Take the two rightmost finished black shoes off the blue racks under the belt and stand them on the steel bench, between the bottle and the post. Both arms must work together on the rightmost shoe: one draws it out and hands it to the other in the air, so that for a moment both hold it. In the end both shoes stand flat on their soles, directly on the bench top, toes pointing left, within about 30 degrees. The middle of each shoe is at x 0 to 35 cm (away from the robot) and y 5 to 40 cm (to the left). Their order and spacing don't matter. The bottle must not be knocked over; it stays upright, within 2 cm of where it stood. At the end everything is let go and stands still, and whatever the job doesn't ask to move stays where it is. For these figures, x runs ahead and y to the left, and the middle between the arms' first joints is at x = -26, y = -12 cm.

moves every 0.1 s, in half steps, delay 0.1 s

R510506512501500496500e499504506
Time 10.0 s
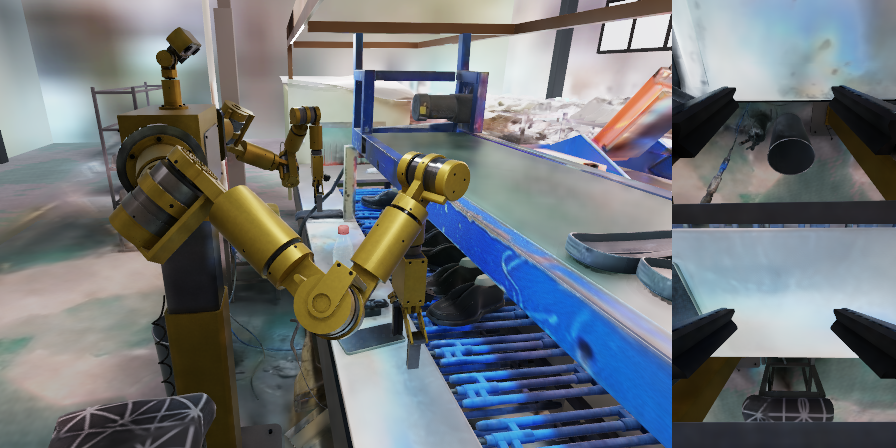C520 R537633428502600502514501401092e504583390 L483632661502600500515499401091e450586693

R540522544502498486500e501514520
R572534585504494472500e500524538
R593532625507488463500e498532554
R599520652511484455500e497536564
R589502667513482453500e494534566
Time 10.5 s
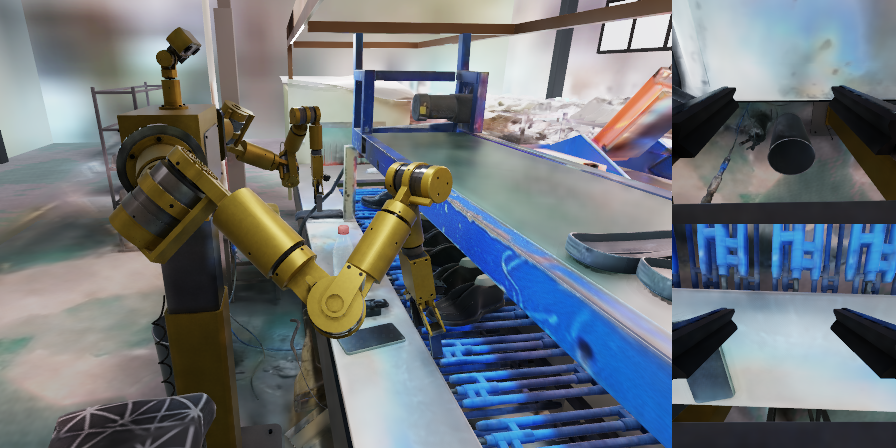C520 R559638452531595508521501402092e504587398 L483632661502600500515499401091e450586693

R567484665514480458500e493530562
R544474640513482466500e493522549
R521480592509488479500e495512532
R502494539503494494500e498506514
R499500510
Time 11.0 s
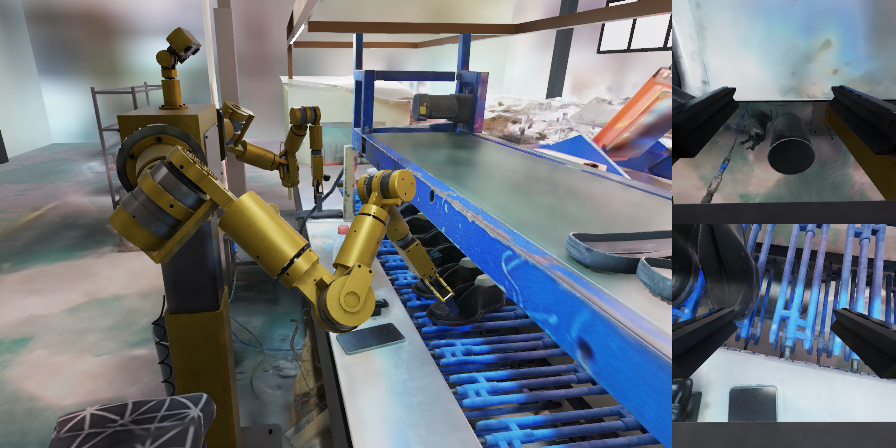C520 R571633481553582521533503406092e502593408 L483632661502600500515499401091e450586693

R497502504
R497504504
R499502504
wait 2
R505502505502500498500e498504500
R521504521505500493500e493510505
R541508538508500487500e490516513
R555508554511500483500e487522520
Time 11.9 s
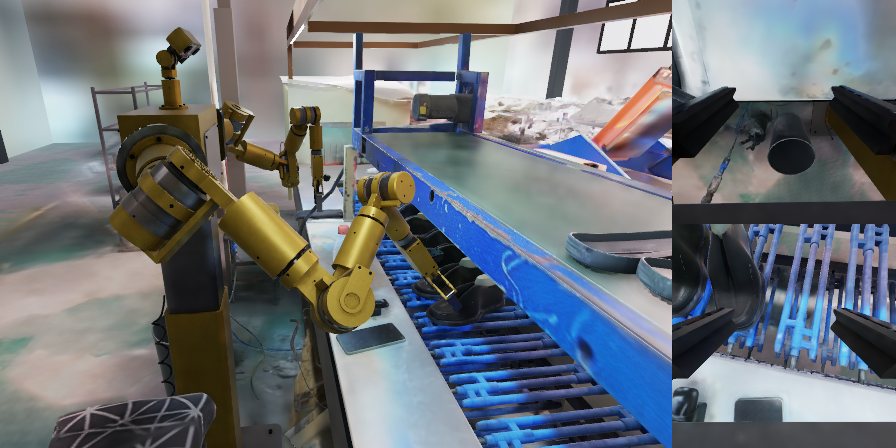C520 R576633486558578524533505406092e501595410 L483632661502600500515499401091e450586693

R561510564509500479500e482526526
R564508572510498475500e478530527
R558506575510494473500e474532527
R548506576508492471500e472532524
R533504576508492473500e472530524
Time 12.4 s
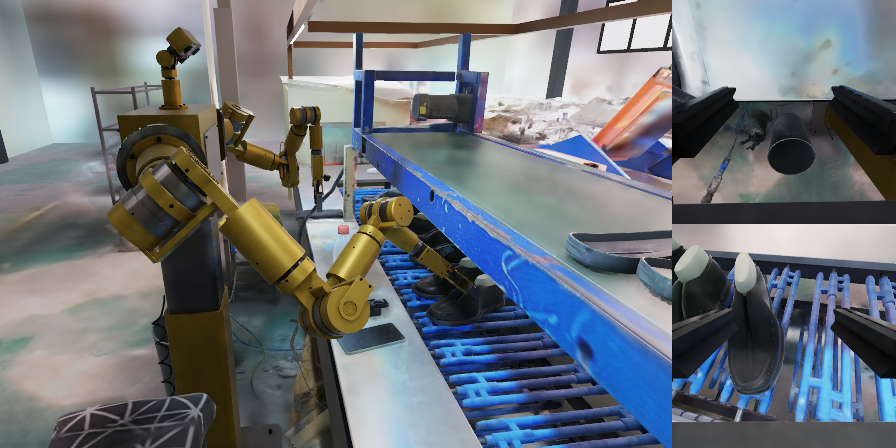C520 R594632504575558533537504407092e496602416 L483632661502600500515499401091e450586693

R518506571505490477500e472526524
R509502564503488478500e477522521
R501502551502490484500e482516515
R498504530501494492500e488510510
R496504512e495504505
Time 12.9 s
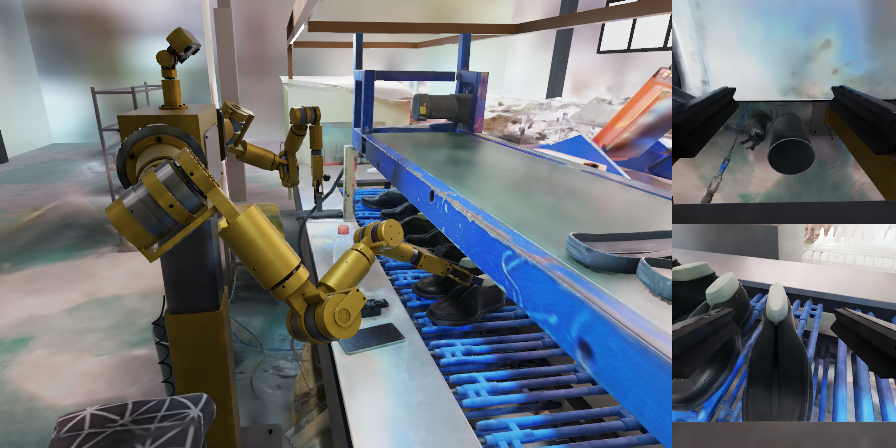C520 R597632518580543541545501411092e490607421 L483632661502600500515499401091e450586693

hold
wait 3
R504506503e499500504
R515522508e502498512
R526542514499502504500e505492523
R532556517499502506500e510488532
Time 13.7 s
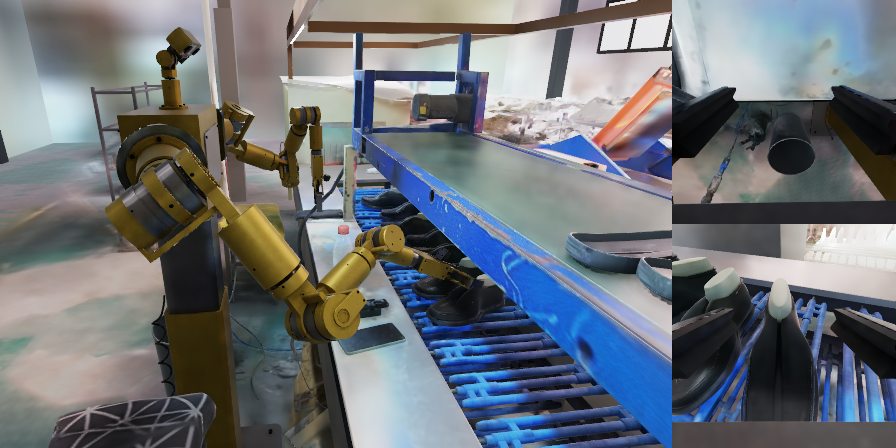C520 R600638520580544540545500411092e490607423 L483632661502600500515499401091e450586693

R533562521e509486534
R528568516497500504500e509486534
R522564513497500506500e507486533
R517548511e506488527
R509528505498500502500e504492517
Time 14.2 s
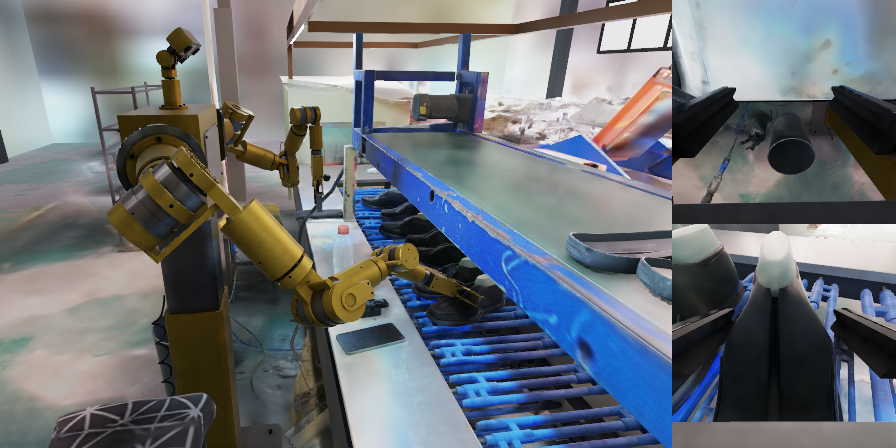C520 R607654524579547540545501411092e492604430 L483632661502600500515499401091e450586693

R504510503e503496508
hold
hold
hold
hold
R500500500500500500460
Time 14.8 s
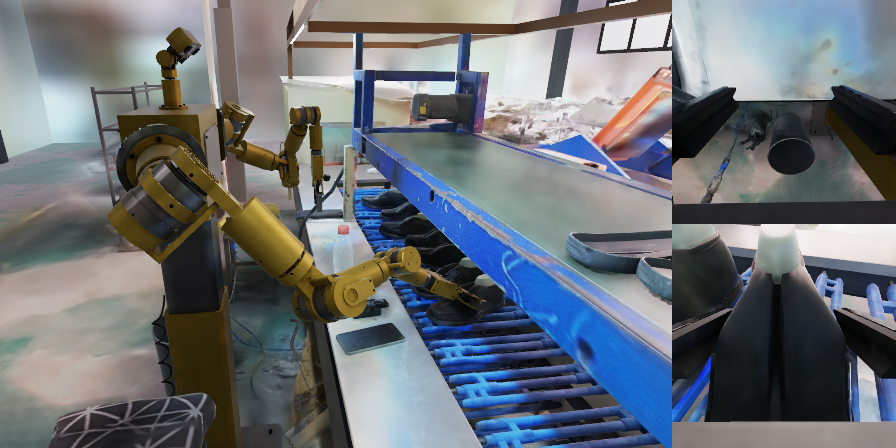C520 R607655524578548540545501411092e492603432 L483632661502600500515499401091e450586693

R500500500500500500460
R500500500500500500460
R500500500500500500460
R500500500500500500460
hold
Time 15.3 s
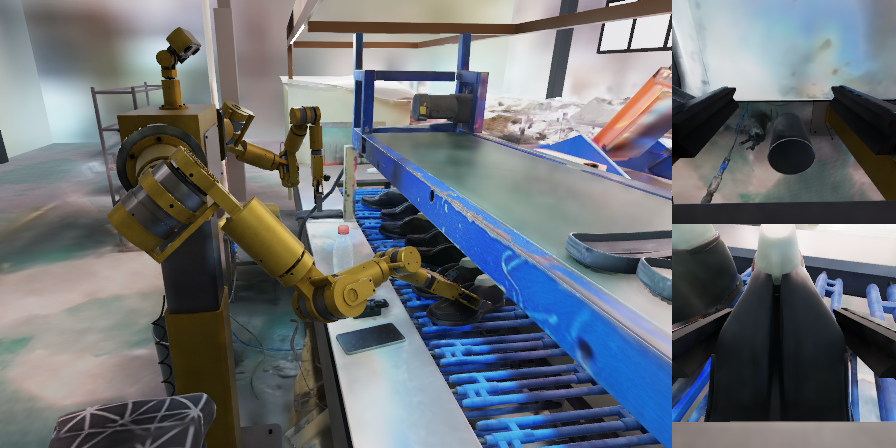C520 R607655524578548539545501411091e492603432 L483632661502600500515499401091e450586693

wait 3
R497492504e498502502
R488468514e493506507
R476436523e488510512
R470410528e486512516
R465398519e483514518
R463396507e481514517
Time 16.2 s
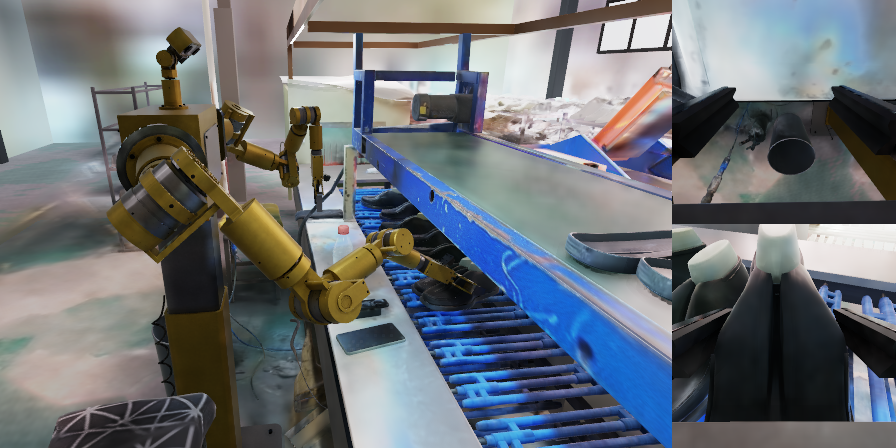C520 R601640528578550538545499410091e490605435 L483632661502600500515499401091e450586693

R466406495e482514515
R471428490e486510512
R481456493e491506507
R494482499e495502503
R500494502
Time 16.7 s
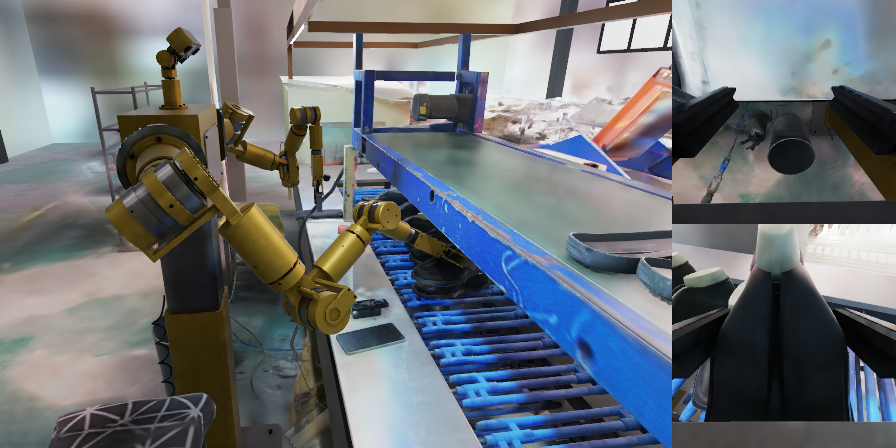C520 R595624526578549539544500410091e487608438 L483632661502600500515499401091e450586693

hold
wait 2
R491496517502496500490e502498502
R468488564504486499490e504492511
R436480620506476499490e509482522
R399472667506464499490e513472532
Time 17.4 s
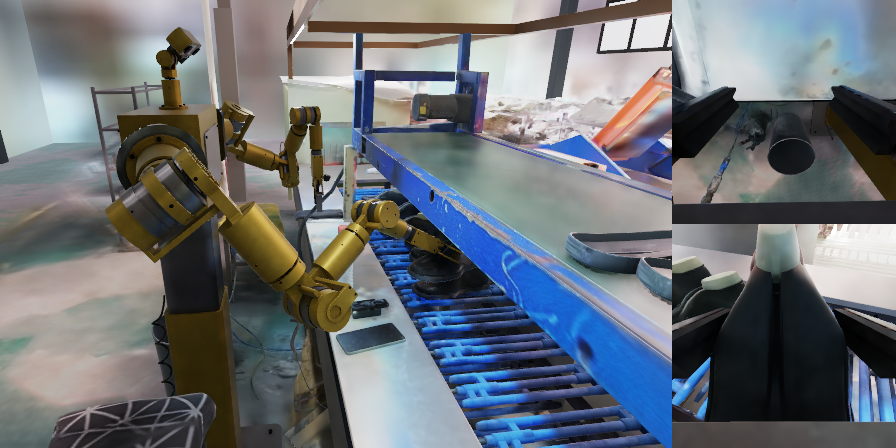C520 R588623539574548547553502415091e488605440 L483632661502600500515499401091e450586693

R365464692506456499490e517464537
R334464696508450499490e518458541
R313470687507448497490e520454541
R304486663500450498490e520448543
R309496634496454497490e520442545
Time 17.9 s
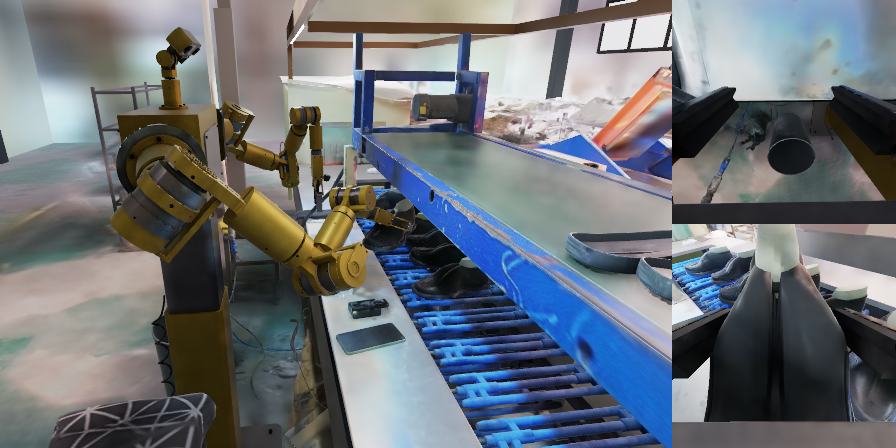C520 R543617588545545577585506448092e492595450 L483632661502600500515499401091e450586693

R325504604497458495490e519442539
R350514575495464495490e515446535
R380524549493472495490e512450530
R411522531493478495490e508458525
R443520518495484495490e508468517
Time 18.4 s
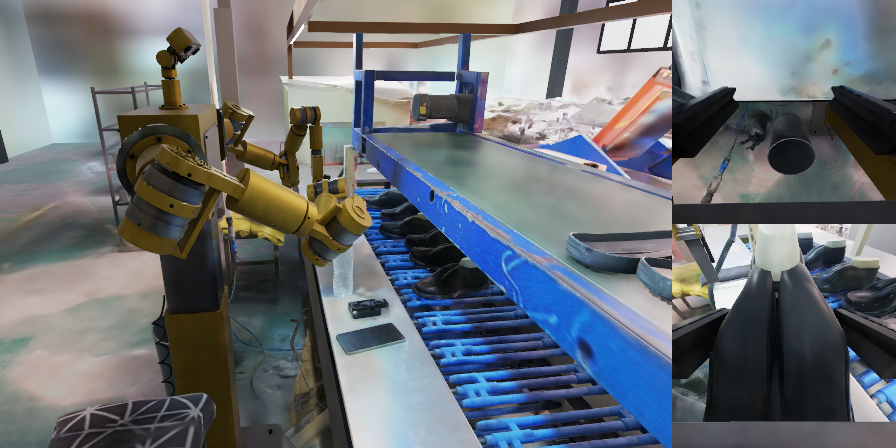C520 R506622607521548585597502476092e496583458 L483632661502600500515499401091e450586693

R470510510496492497490e504480511
R492504503e501490506
hold
hold
hold
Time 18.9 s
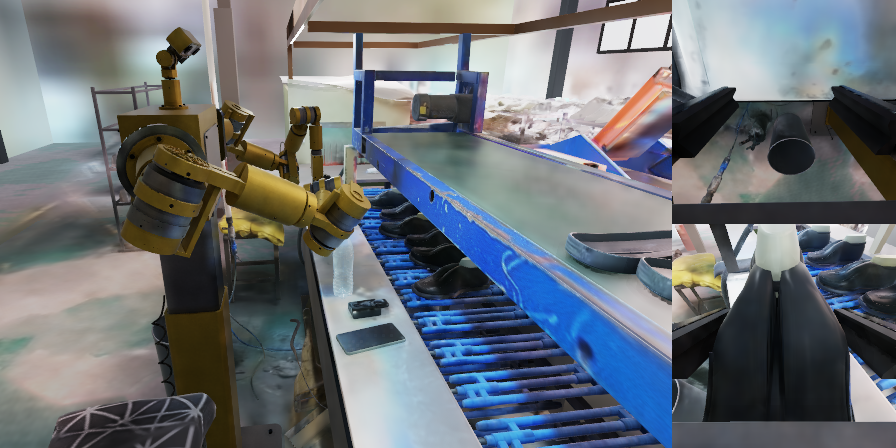C520 R502624608518549585598500479092e496580460 L483632661502600500515499401091e450586693

hold
Le500500500
L503498496498506500500e502500498
L505496491498512500500e507498497
L510494487496516501500e509496493
L512492486496520501500e511496492
L513490482494524499500e514496490
L517486478492528499500e516496490
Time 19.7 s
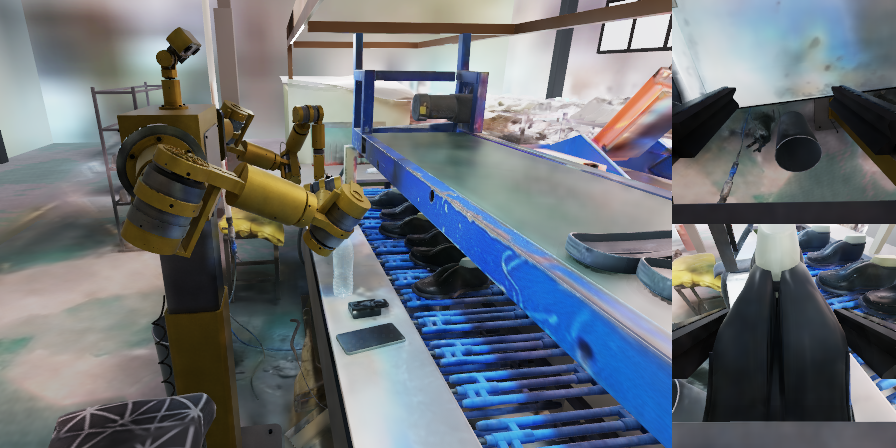C520 R502623608518549585598500479092e496580460 L485630658501600496498496400091e453585692

L518484474492532499500e518492486
L520482473492536499500e520492487
L520482471490538497500e520490485
L521480467488540496500e520490485
L521476465488544496500e523488483
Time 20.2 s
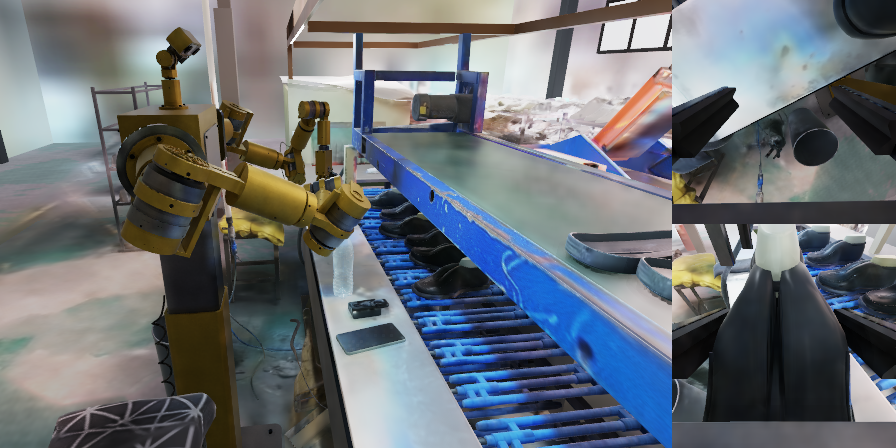C520 R502623608518549585598500479092e496580460 L490626651499599487462488408091e457583688

L523474465489546494500e525486481
L524472463489546492500e523486481
L520470462487546492500e523486481
L520470462487546492500e523484481
L520470462487546492500e523482481
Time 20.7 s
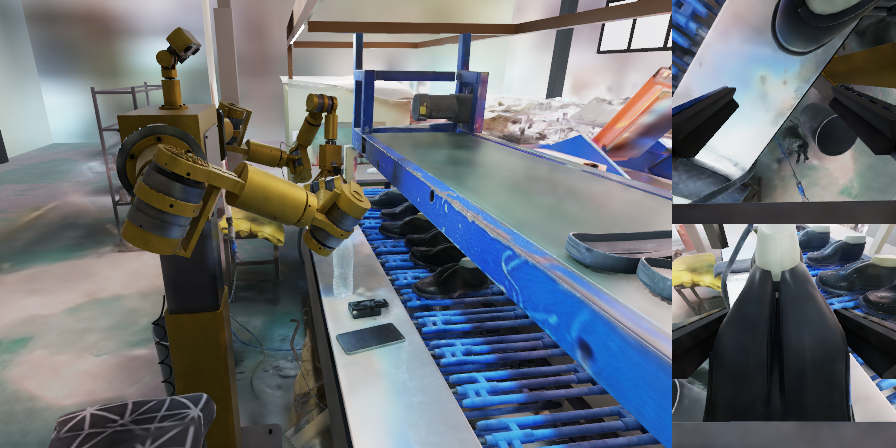C520 R502623608518549585598500479092e496580460 L496619641497597477425483437091e463579684

L518468462487546490500e523482481
L518466462488544488500e521482481
L515468464488544488500e521482481
L513468466488542488500e519482483
L513468468488540488500e516482484
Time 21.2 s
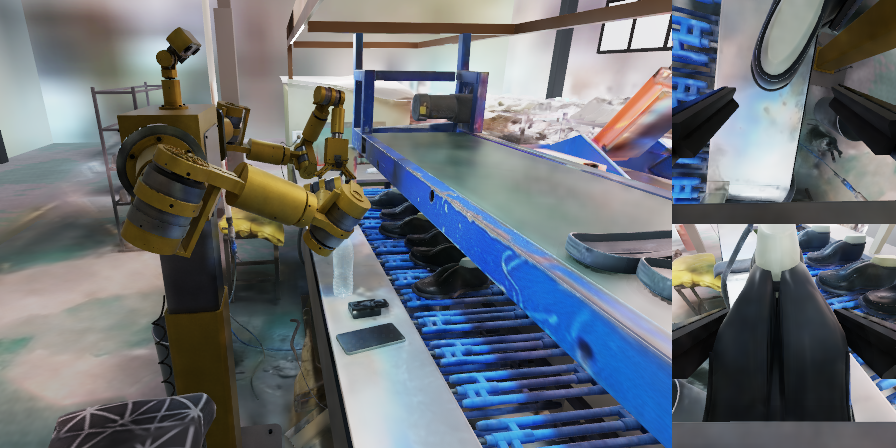C520 R502623608518549585598500479092e496580460 L500611632495594468404487477091e469575679

L512470471488538488500e516482484
L510472473489534490500e514484486
L508476475491530491500e514484486
L507478477491526491500e512488488
L505480480493522493500e509490491
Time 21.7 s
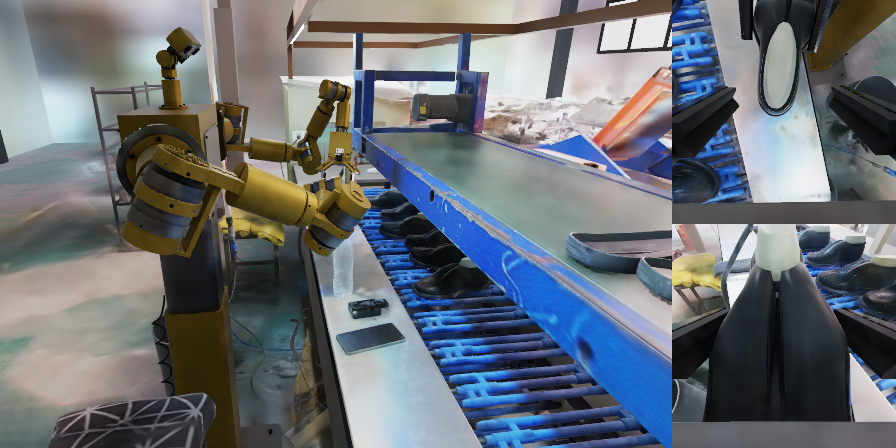C520 R502623608518549585598500479092e496580460 L502605625492592461401496510091e472571675

L504484486495516493500e507490493
L503488490495512495500e505494495
L501494494498508498500e503496496
L500496498e502498498
hold
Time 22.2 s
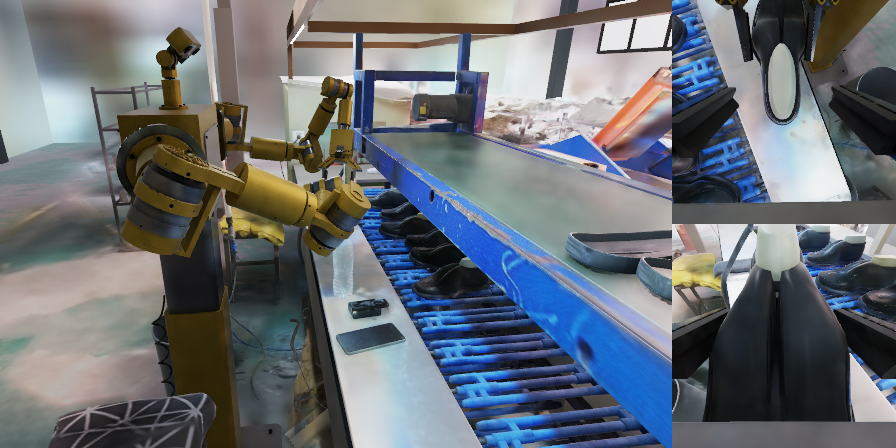C520 R502623608518549585598500479092e496580460 L503602622491591459402500520091e473570674

hold
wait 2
L500524486e495520495
L500574458e486560482
L491610438e476588470
L482594445e475576474
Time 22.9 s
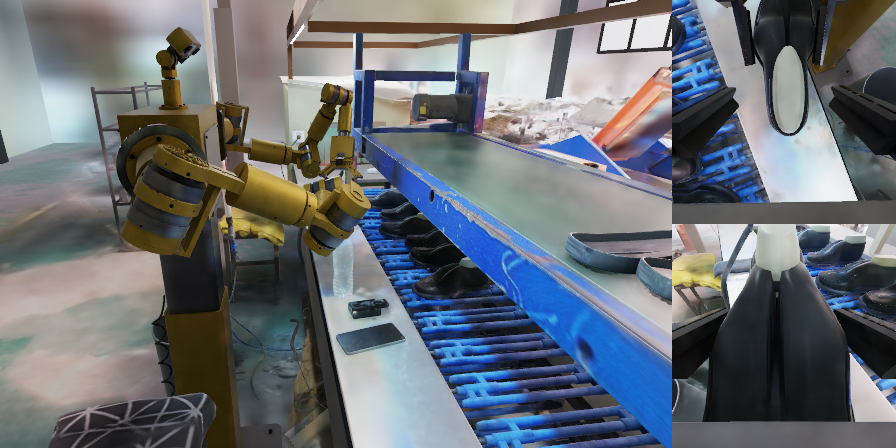C520 R502623608518549585598500479092e496580460 L504614615492591458402501520091e472576672

L485546476e486538488
L493512495
hold
hold
hold
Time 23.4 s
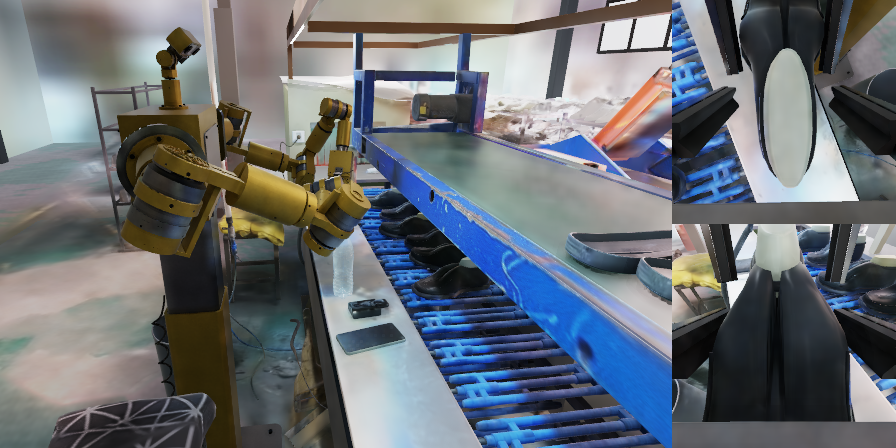C520 R502623608518549585598500479092e496580460 L502620611491591459402500521091e469584669

L499512494e494510499
L498532484500498500500e486524496
L495538481e484528496
L493520491e490516497
L496506497
hold
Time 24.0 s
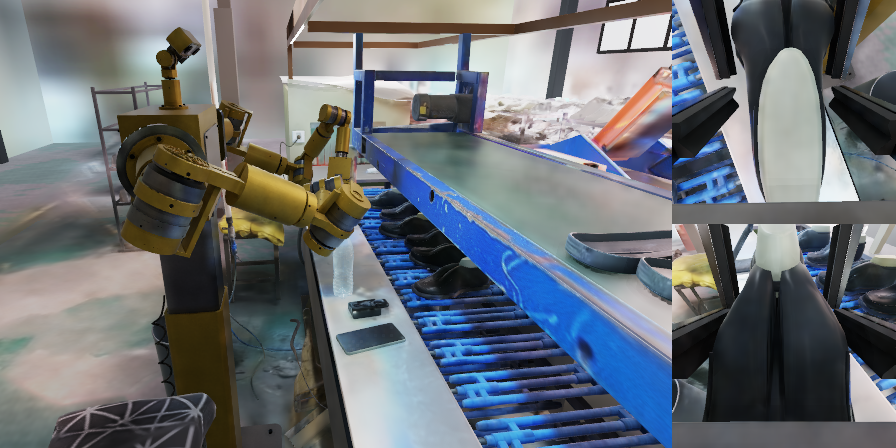C520 R502623608518549585598500479092e496580460 L501625608491591459402500520091e468587668

hold
hold
L500500502500500500460
L500500500500500500460
L500500500500500500460
L500500500500500500460
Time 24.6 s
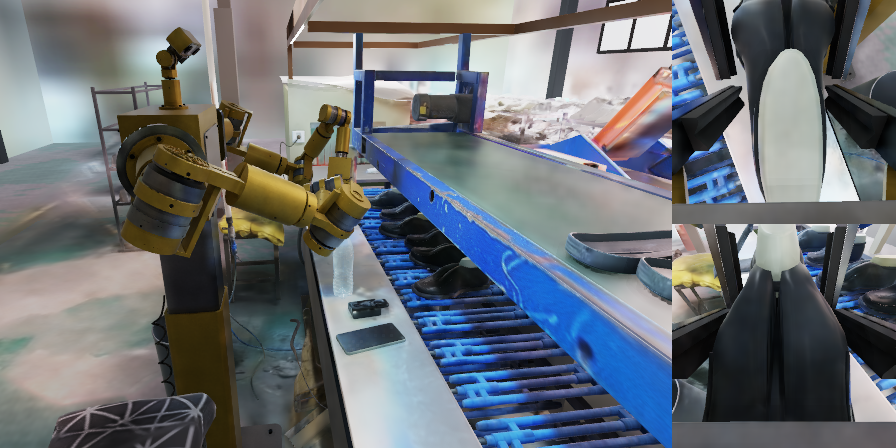C520 R502623608518549585598500479092e496580460 L501625608491591459402500520082e468587668

L500500500500500500460
hold
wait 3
R500500500500500500514
hold
hold
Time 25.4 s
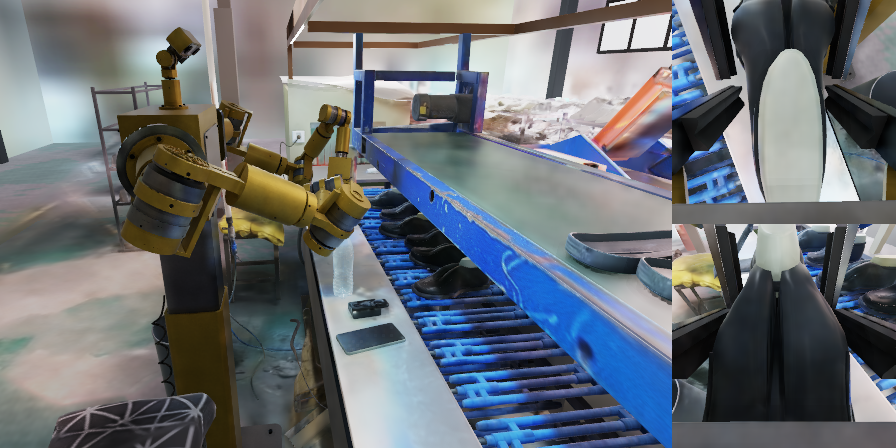C520 R502623608518549585598500479092e496580460 L501625608491591459402500520082e468587668

hold
hold
R497492492
R498482486
R500478484
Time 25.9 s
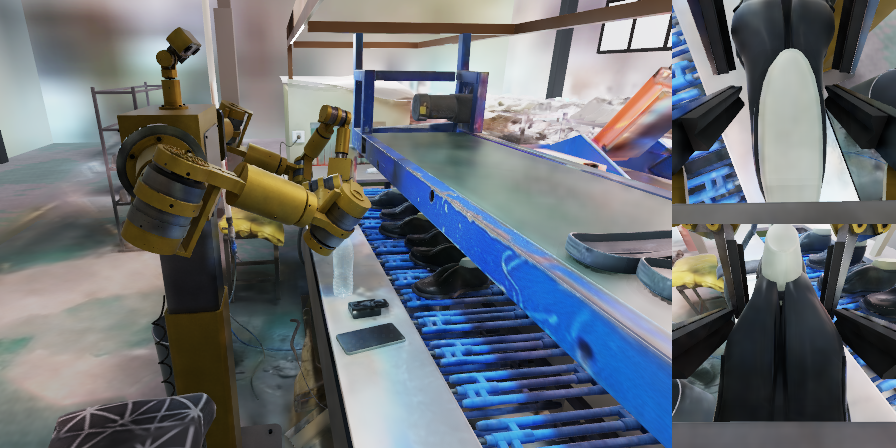C520 R500621608517549586598500480092e497579460 L501626609491591459402499520082e468588668

R499478482
R499478482
R501486490
R501486490
R498482484
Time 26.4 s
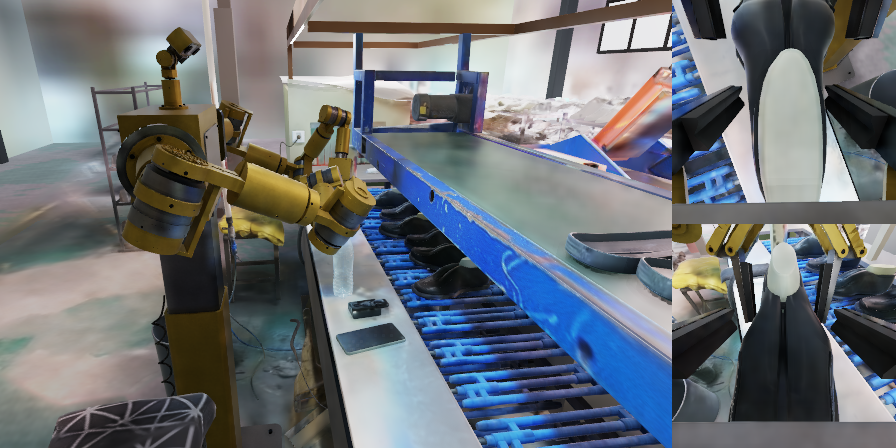C520 R500616604517549586598500480092e500577457 L501626609491591459402499520082e468588668

R500478484
R500478484
R498478484
R501486490
R503496496
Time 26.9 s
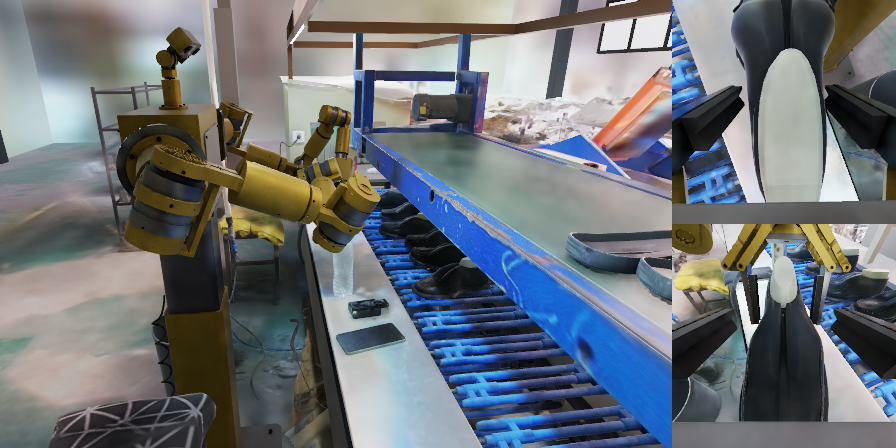C520 R499610600517548586598500480092e502575454 L501626609491591459402499520082e468588668

hold
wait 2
R506496489e507494493
R518486462492502499500e521468481
R533472424482502495500e539434465
R543456387477502495500e551404445
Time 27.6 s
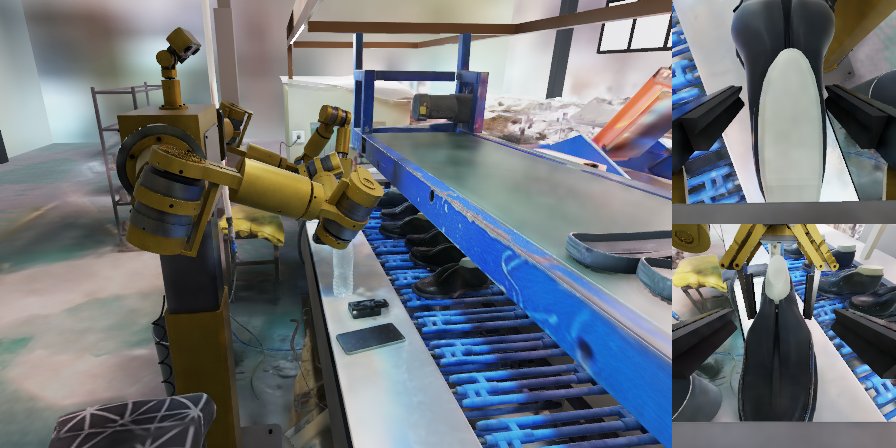C520 R501608592518554582598499480092e506566449 L501626609491591459402499520082e468588668

R550448350469506489500e551380429
R553448314464508487500e541364415
R546444293462508484500e527360401
R545446272460510482500e509364396
R537452275462512482500e494380400
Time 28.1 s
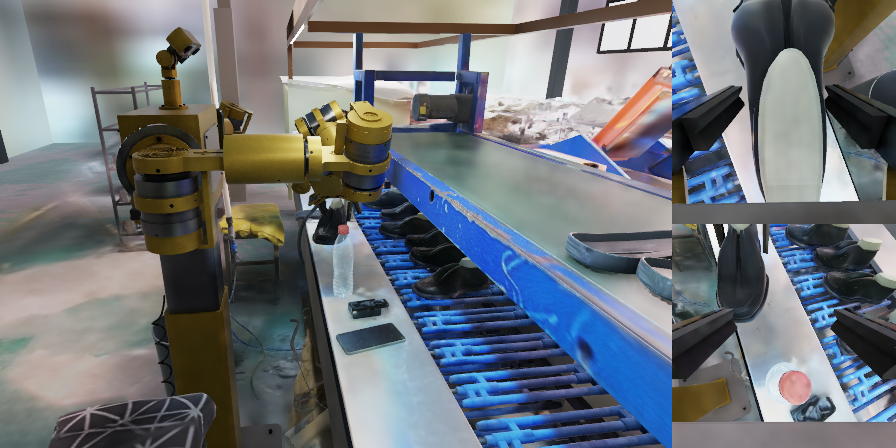C520 R510598541528577557596482478092e514537430 L501626609491591459402499520082e468588668

R527458298466512485500e485402411
R523464340474510486500e480428430
R516476407487508490500e486458456
R509488467497504495500e494484483
R503496492
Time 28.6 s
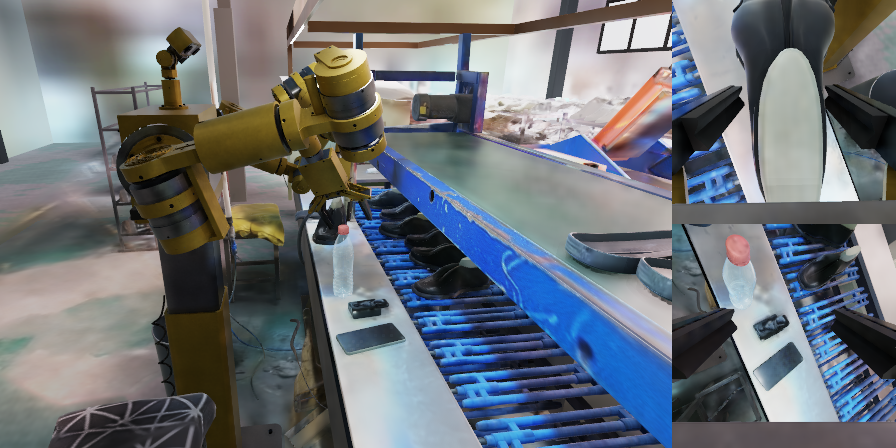C520 R514591506539584538592468475092e512520414 L501626609491591459402499520082e468588668

hold
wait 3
L502500502500498500490e498502502
L506502503502492500490e498502498
L514506504504486503490e501504494
L520510505503482505490e502504488
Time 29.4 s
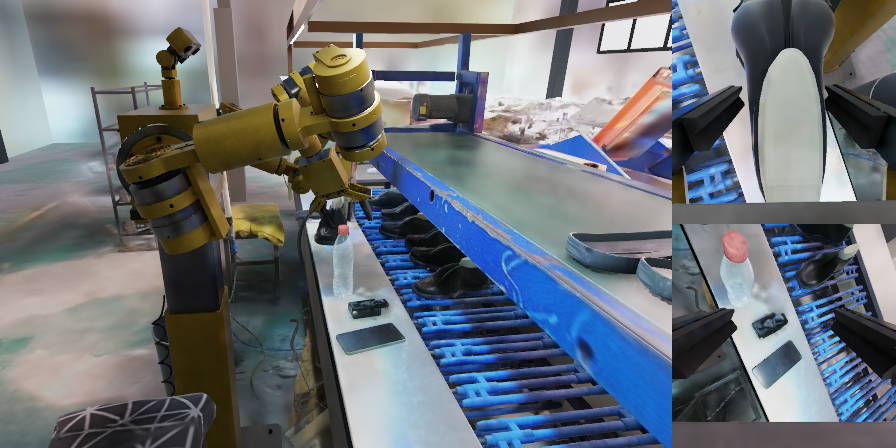C520 R514591505539584538592469475092e512519413 L503626609493591460401498514082e468588667

L523512507505476505490e502506486
L527514508507468505490e503506482
L531514511509464507490e505506479
L532516513509460507490e506506475
L536518515511454508490e504508472
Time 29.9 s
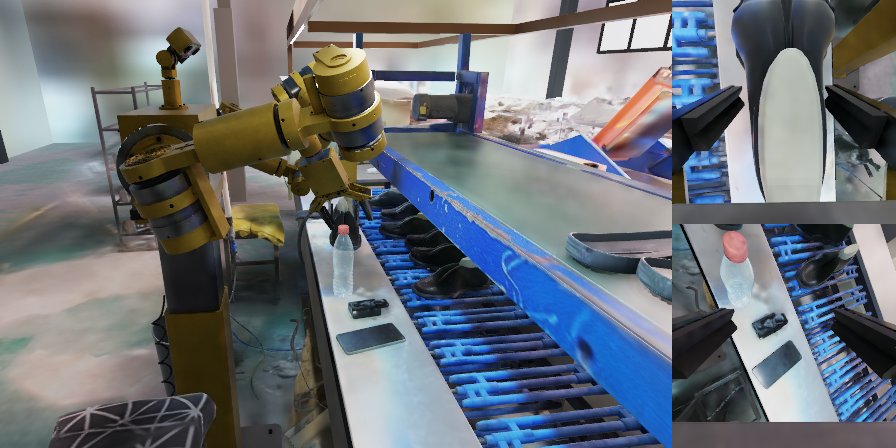C520 R514591505539584538592468475092e512519413 L511630613500594466402493481082e469590662

L536518517511450508490e505508468
L536518519511446508490e503510466
L533518521509444507490e503510466
L531518523509442507490e501510464
L528518526511436508490e502510462
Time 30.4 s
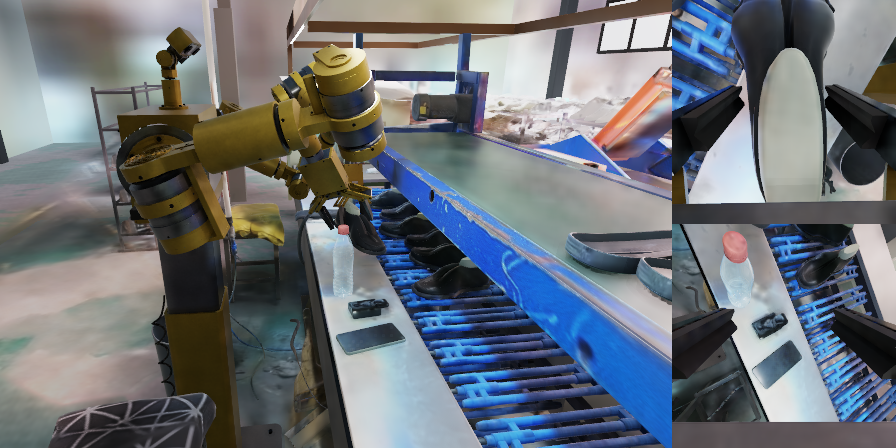C520 R514591505539584538592468475092e512519413 L519634619507597477423490437082e469592655

L524518528511434506490e502510460
L518516527509434505490e500510460
L512514526509434505490e498510457
L510514528510432503490e498508457
L504512527510432501490e496510457
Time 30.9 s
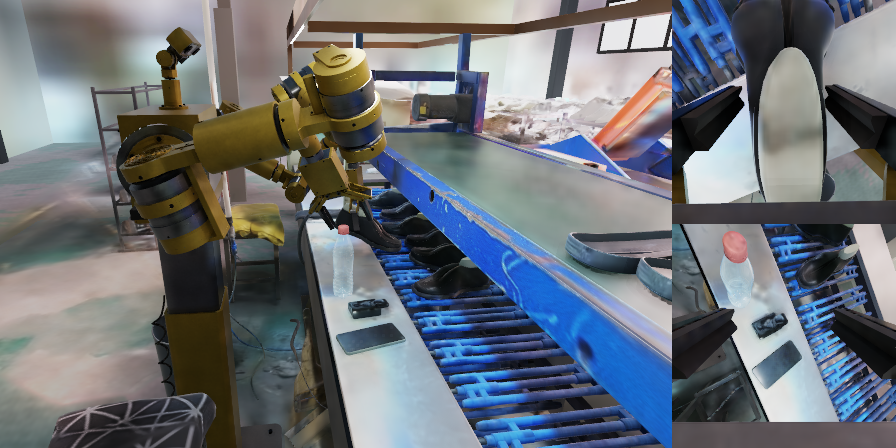C520 R514591505539584538592468475092e512519413 L525639629512599495486497401082e470594643

L498510528510432499490e494510457
L494506525510432497490e494508459
L490504525510434497490e494506459
L486502524509436495490e494506459
L482500524509438493490e492506460
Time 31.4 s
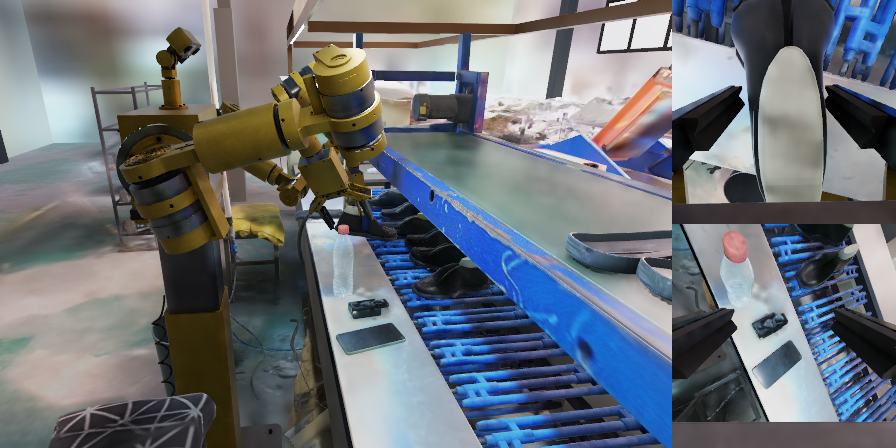C520 R514591505539584538592468475092e512519413 L523640638512598514551506414082e468596633

L479500521511440494490e491504462
L477498517511444494490e491504462
L476494515509448491490e491502464
L474492514509450491490e490502468
L474494512509454491490e492502471
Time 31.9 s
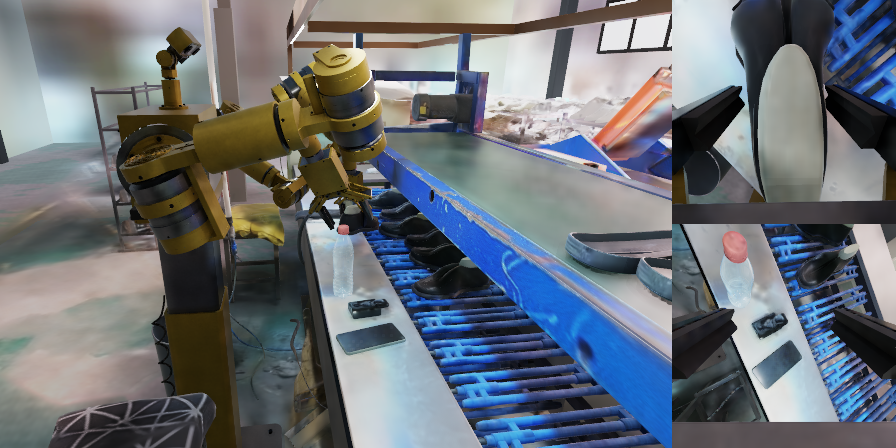C520 R514591505539584538592468475092e512519413 L517639644507595530589507455081e466597624

L476492509509460491490e492502473
L479492507509464491490e491500476
L481492507509468491490e493500479
L481494505507474493490e494500483
L486494502505480495490e496500487
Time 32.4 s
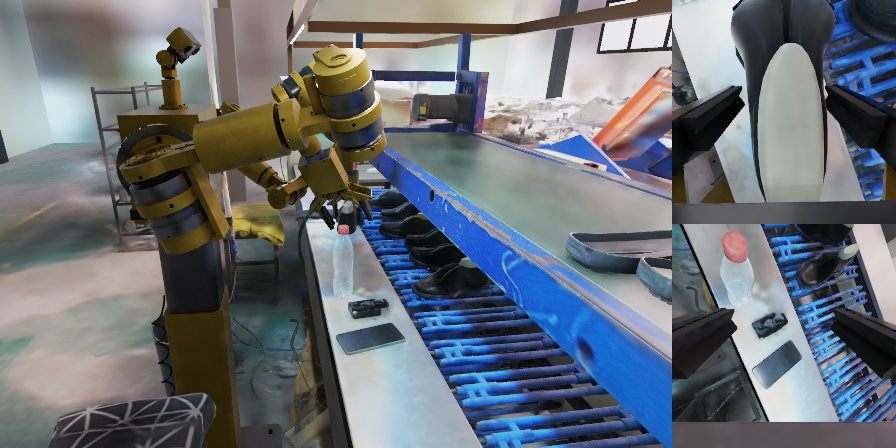C520 R514591505539584538592468475092e512519413 L512637646503592540599502488081e464598618

L490496503505486497490e497500490
L494498501502492498490e499500494
Le500500498
hold
hold
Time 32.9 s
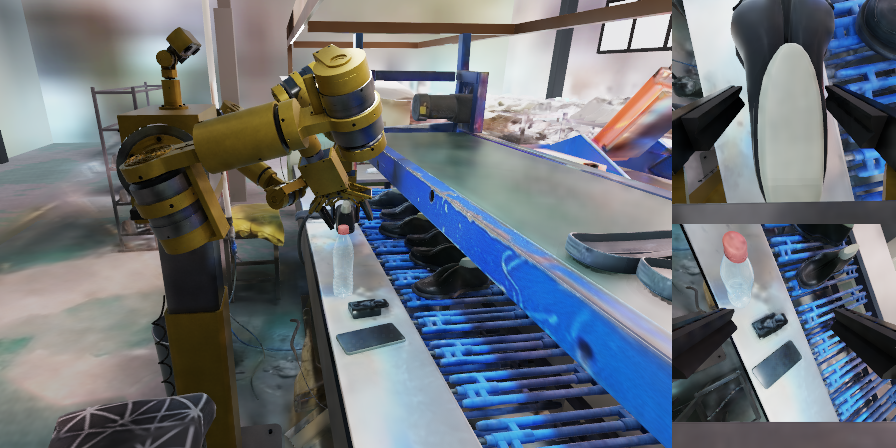C520 R514591505539584538592468475092e512519413 L510636647502591541600501495081e462599616

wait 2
L502534500e485518504
L502602498e454552507
L492618499e446558508
L484566502e469532506
L481532505e483516504
L499530504e485516506
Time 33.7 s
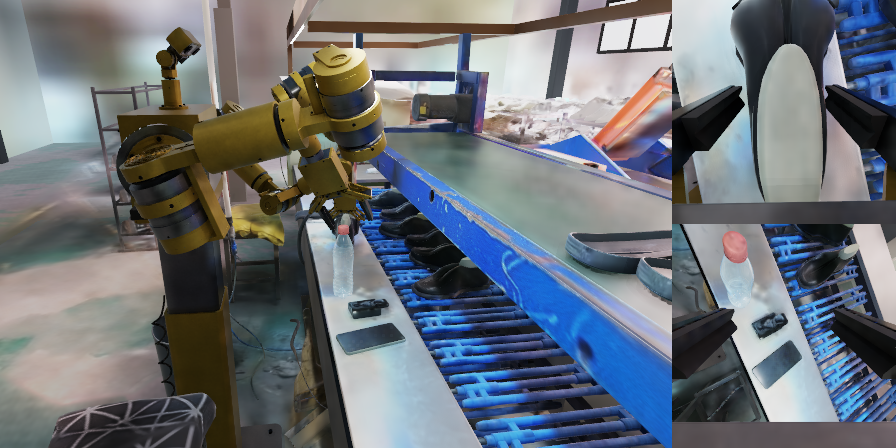C520 R514591505539584538592468475092e512519413 L512651646503591541600499495082e457605617

L492514501
L490514503e493506503
L496506501
L495516505e495506505
L498506502
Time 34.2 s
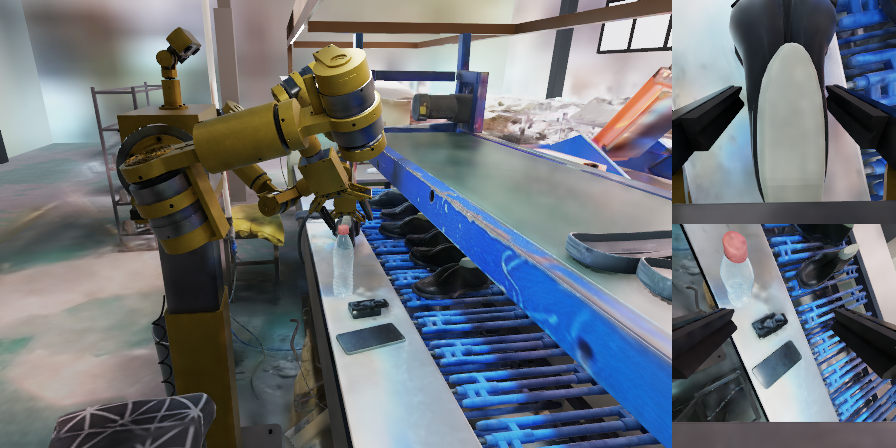C520 R514591505539584538592468475092e512519413 L510651646502591541600500496082e456606617

L499516506e495506505
L497506504
L501514504
L500504502
L504512503
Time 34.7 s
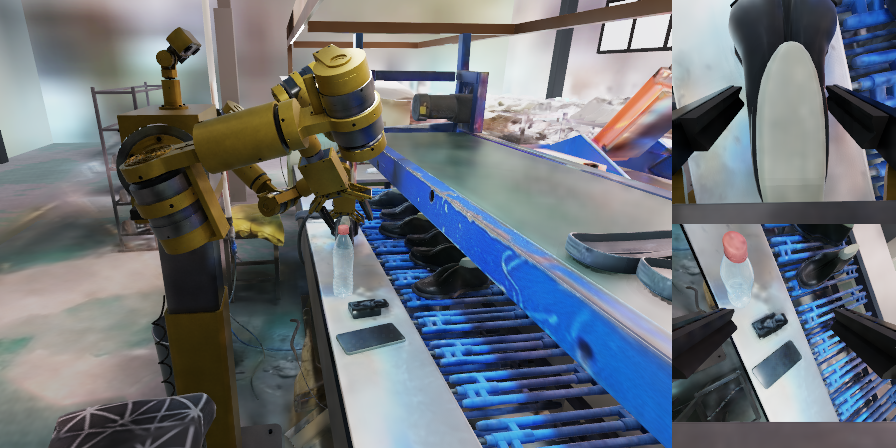C520 R514591505539584538592468475092e512519413 L510652646502591542600500496082e456606617

L498506502
L506512501
L500504502
L508510499
L500504502
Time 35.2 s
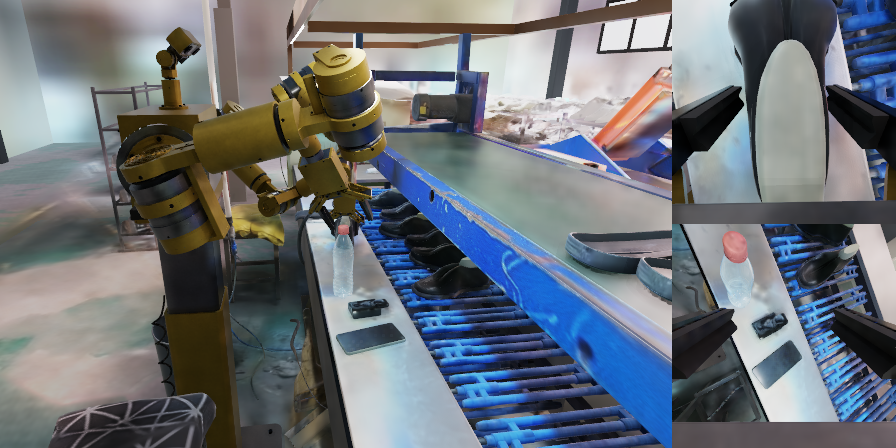C520 R514591505539584538592468475092e512519413 L509652646501591542600501496082e456606617

L510510499
L502504502
L506504501
hold
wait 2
L500502500500502500514
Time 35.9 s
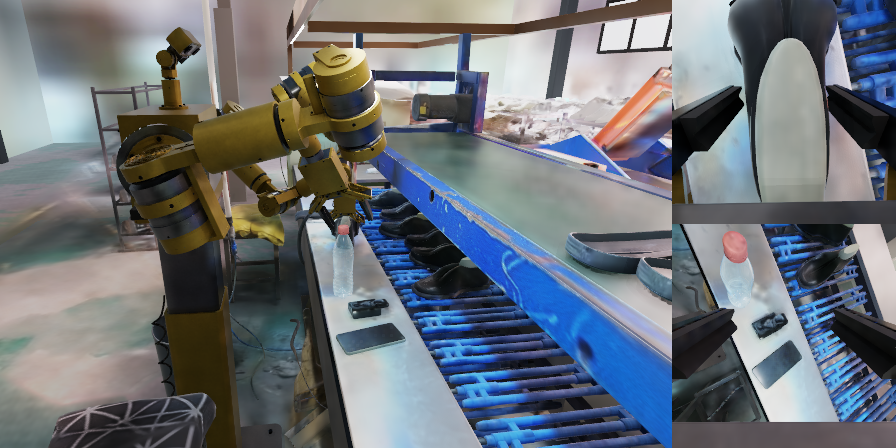C520 R514591505539584538592468475092e512519413 L510652646502591542600500496082e456606617

L500502500500500500510
L502502500500500500509
hold
hold
hold
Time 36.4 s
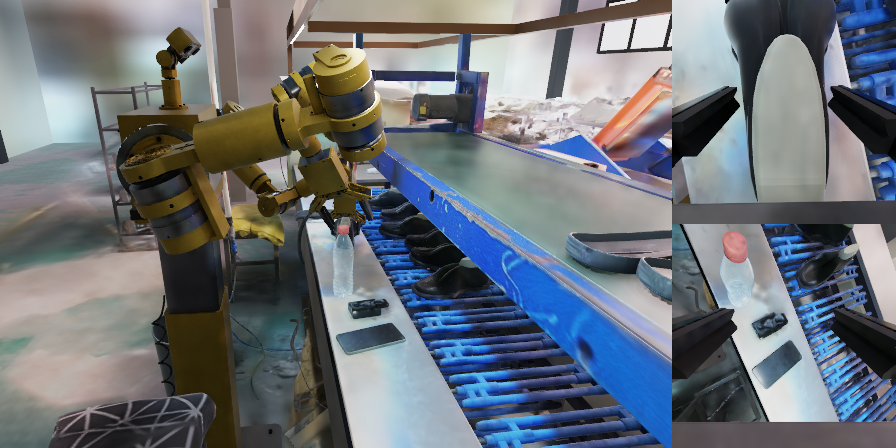C520 R514591505539584538592468475092e512519413 L511653646502591542600500495089e456606617

hold
L499490496
L499478490
L502474488
L502474486
L502474486
L502474486e515486506
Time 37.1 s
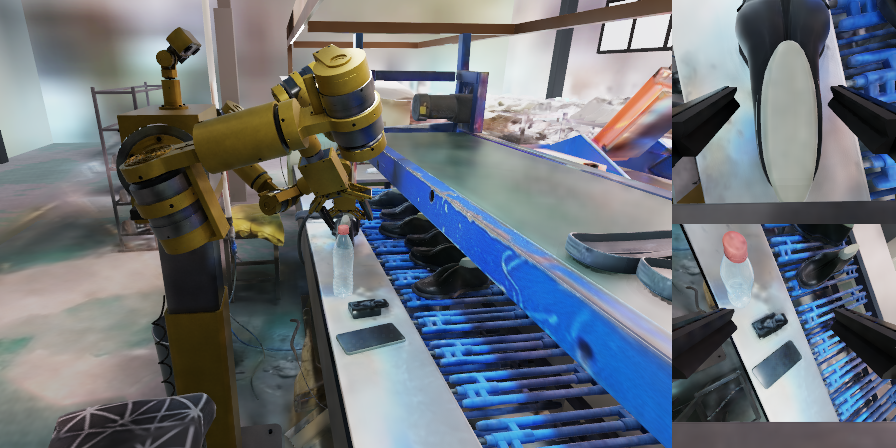C520 R514591505539584538592468475092e512519413 L510647644502591542600500495089e458603616

L502472486e517486509
L503472494
L501474490
L502474488
L502474486
